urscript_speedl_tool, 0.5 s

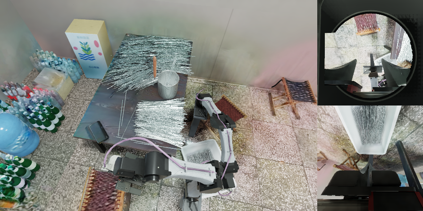R 380 1201 340, 8 98 16, -98 10 -18, 2. L -98 788 176, -47 87 12, 22 -2 98, 87. Camera 1594, 0 82 57, 100 0 0

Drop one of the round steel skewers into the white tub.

speedl(in_tool([0.037, -0.032, 0.098, 0.14, -0.01, -0.17]), a=5) # right
rq_move(255) # right
speedl(in_tool([0.000, 0.000, 0.000, 0.00, 0.00, 0.00]), a=5) # left
rq_move(0) # left
